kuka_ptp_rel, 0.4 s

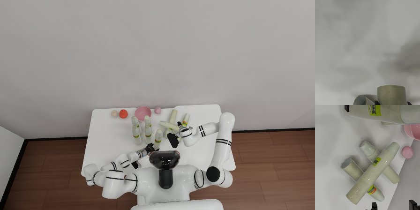R joints 84 69 -151 -121 -120 -83 175, 373 -141 278, 53 -6 -85, 78 42 46, 59. L joints -13 -93 150 90 -18 -10 160, 305 48 80, 46 -62 -64, 79 62 -3, 48. Camera -124 31 1406, 52 -1 -85, -5 -100 -2

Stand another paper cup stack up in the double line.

R: PTP_REL {A1 -2.99, A2 10.31, A3 -3.25, A4 10.23, A5 -7.86, A6 -0.39, A7 10.64}
R: GRIP(60.0)
L: PTP_REL {A1 7.58, A2 2.18, A3 0.11, A4 -8.69, A5 3.38, A6 20.04, A7 2.29}
L: GRIP(39.9)
